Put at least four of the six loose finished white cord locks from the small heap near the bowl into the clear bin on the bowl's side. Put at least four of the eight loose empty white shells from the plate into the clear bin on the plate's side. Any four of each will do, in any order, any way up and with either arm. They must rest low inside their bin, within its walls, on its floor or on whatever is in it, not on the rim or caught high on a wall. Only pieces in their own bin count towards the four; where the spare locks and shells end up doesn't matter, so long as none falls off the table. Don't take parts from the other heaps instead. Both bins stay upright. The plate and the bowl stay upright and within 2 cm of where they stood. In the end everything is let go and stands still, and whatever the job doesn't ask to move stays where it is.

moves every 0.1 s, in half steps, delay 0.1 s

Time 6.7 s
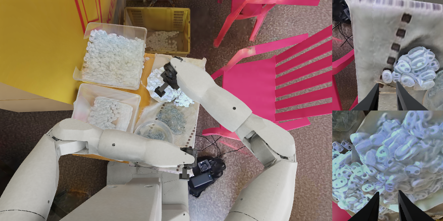C580 R507723321500600500427500568024e582655245 L519730236501600500400501505022e412671253

R497494508 Le497518481
R497494506 L499502496
R496496501 L498502498
R496496501
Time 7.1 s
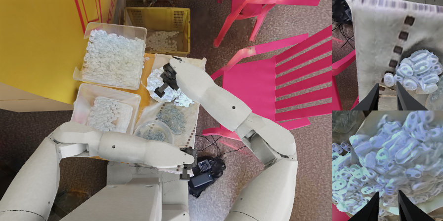C580 R507723322500600501427500568024e582654246 L519731236501600499400501505022e411673251

R496498501
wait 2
R498504502 L498506502
R496510501 L498512502
R496514501 L498516502
R494516499 L500516502e494520477
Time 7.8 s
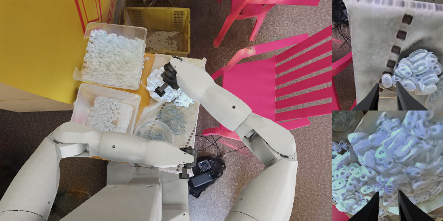C580 R507723322500600501428499569024e582654246 L519732237500600499400501505022e411674250

R494514497 L500514500e495524471
R496514497 L499516492
R499512496 L498512491
R499510496e501494504 L498508498
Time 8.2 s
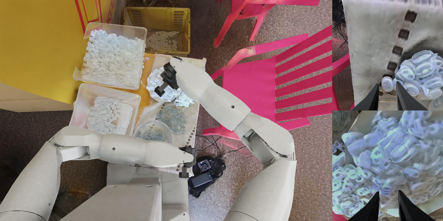C580 R507725323499600501428499569024e582655246 L519735237501600499400501505022e411676247

R497506495e501494504
R500504498 Le498510487
R499496504 Le498508489
hold
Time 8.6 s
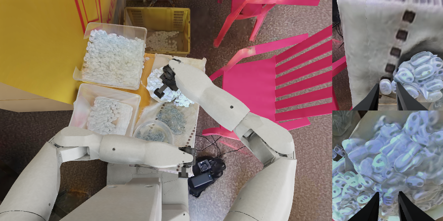C580 R506726322500600500427499569024e582655246 L519735238501600500400501505022e410677246

hold
hold
hold
hold
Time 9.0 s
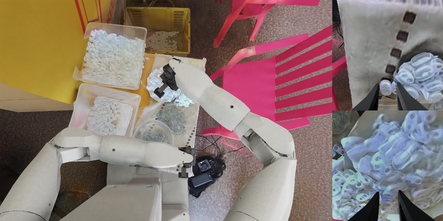C580 R506726322500600501427499569024e582655246 L518736237501600500400501505022e410678245

R500502500
hold
R500504500
R502504500
R500504500500500500476 L500500500500500500479e500508488
R500502500500500500476 L500500500500500500479e500508490
R500502500500500500489 L500500498500500500488
R500502500500500500489 L500500500500500500488
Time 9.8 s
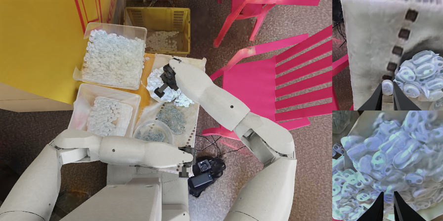C580 R506727322500600500427499569013e582655246 L519735237501600500400501505013e410678244

R500502500500500500489 L500498502502500500488
hold
hold
R498494498 L502492500
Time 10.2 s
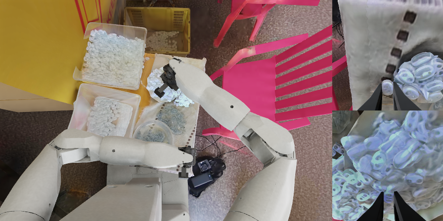C580 R506727322500600500428499569013e582655246 L518736237501600500400501505013e410679244

R498488498 L502486500
R500478500 L498464500
R500468502 L498442500
R493446503 L486406510500504498490
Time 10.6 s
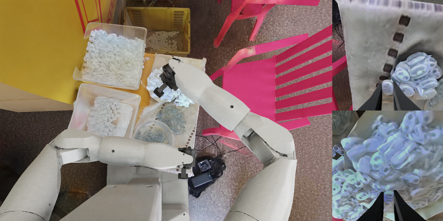C580 R505724322499600501427499568013e582653247 L518730236500600499400500505013e409677246

R493428507500498500490 L472384521500506498490
R476410520502494500490e500460533 L445378533502508498490
R461402525502494500490e490454545 L430388540502512498490e437414578
R445404537502494500490 L409404544502514500490e414396582
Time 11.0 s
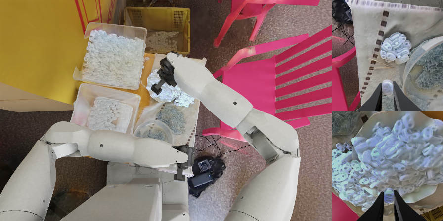C580 R503713323500600500426500567013e581650251 L512710239501600499400501509013e405671252

R430412540502492500490 L392406556502518502490e395384576
R410428538502490502490 L369408570504520501490e367378559
R407438540502490502490e433462565 L360416578504520499490e350374540
R405452544500490500490e427456566 L350438576504520501490e339378513
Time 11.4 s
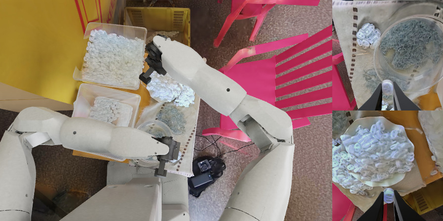C580 R490697331500600501423499564013e573644261 L495696247501600499402501520013e389655263

R405456550502490498490 L342450577502520500490e329380489
R394460556504490503490 L329468579502522502490e322390463
R392478547502490502490 L319482581500522502490e317400436
R394502544498492500490e396474546 L310508583500522500490e315418409
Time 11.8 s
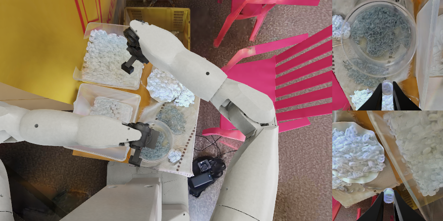C580 R470690342499600502419498559013e555637273 L474690259501600501405501532013e365639262

R397520540498494500490e393474539 L301528586500520500490e319434388
R405534542500494500490 L302564584500518502490e334462372
R409538542 L302594580500516502490e352482363
R430566528 L323634567497512504490e385512371
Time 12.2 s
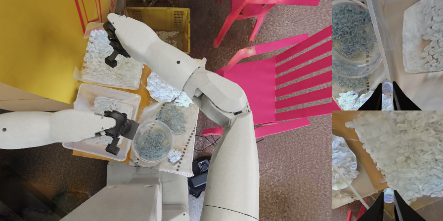C580 R455696349500600501417499556013e537636278 L457693267502600501408502539013e349634253

R444586516 L345668549497506506490e420536384
R465592502 L387680520495500507490e459554411
R482584497 L440668495493500505490e494562444
R492560497 L487622483494500501490
